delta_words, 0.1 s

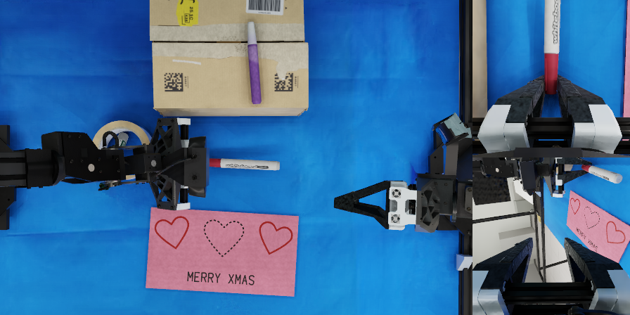R 163 644 -39, -93 37 5, 37 93 -1, 39. L -45 836 17, 61 79 4, -1 6 -100, 10. Camera 851, 2 100 3, 100 -2 0

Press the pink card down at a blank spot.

R down 1 tipaway 0 open 1 L left 2 down 2 tipaway 0 close 10
